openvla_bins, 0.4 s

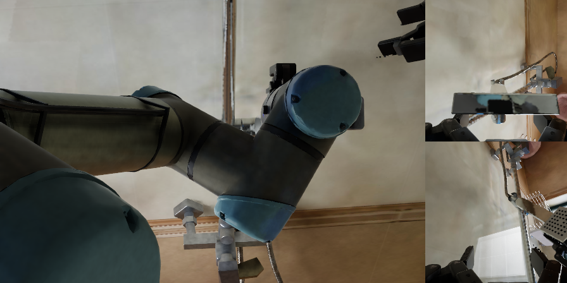R 257 -155 956, -67 10 74, -51 66 -55, 75. L 91 -30 989, -7 4 100, 1 100 -4, 82. Camera 1167, 0 -64 -76

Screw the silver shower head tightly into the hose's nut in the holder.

128 128 128 128 128 128 218 128 128 129 124 130 187 123
